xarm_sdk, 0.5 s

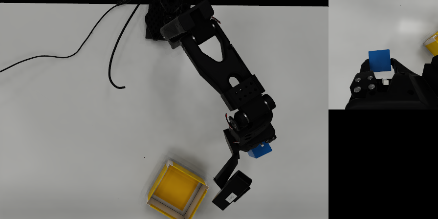R 230 187 104, 39 31 -87, 46 -88 -11, 34. Camera 192 4 627, -2 1 -100, -11 99 1
arm.set_servo_cartesian([230.3, 187.0, 104.3, -173.1, -28.9, 24.1])
arm.set_gripper_position(253)

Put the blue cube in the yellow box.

arm.set_servo_cartesian([239.3, 180.2, 104.3, -173.6, -29.1, 23.8])
arm.set_gripper_position(215)
